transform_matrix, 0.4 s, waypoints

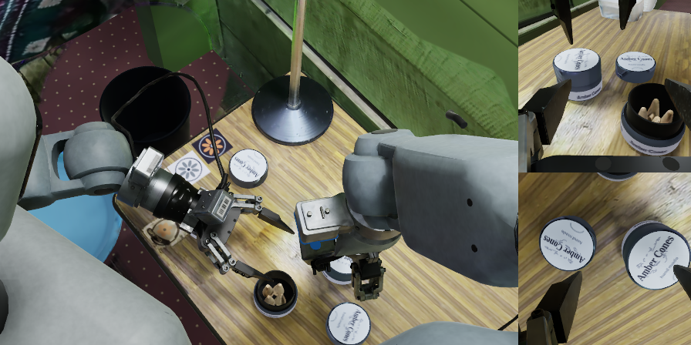R 333 -189 82, 0 0 -100, 72 69 0, 77. L 297 -91 78, 16 -95 -28, -99 -17 0, 77. Camera 22 -237 960, 37 25 -89, 55 -83 0
right matrix: -0.692 0.722 0.005 0.333 0.722 0.692 -0.002 -0.189 -0.005 0.002 -1.000 0.082; gripper: 0.077
left matrix: 0.046 -0.986 0.163 0.297 -0.277 -0.169 -0.946 -0.091 0.960 -0.002 -0.281 0.078; gripper: 0.077

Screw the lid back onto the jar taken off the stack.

right matrix: -0.838 0.545 0.002 0.314 0.545 0.838 0.000 -0.201 -0.002 0.002 -1.000 0.079; gripper: 0.078
left matrix: 0.089 -0.945 0.314 0.252 -0.257 -0.326 -0.910 -0.075 0.962 0.001 -0.272 0.068; gripper: 0.078
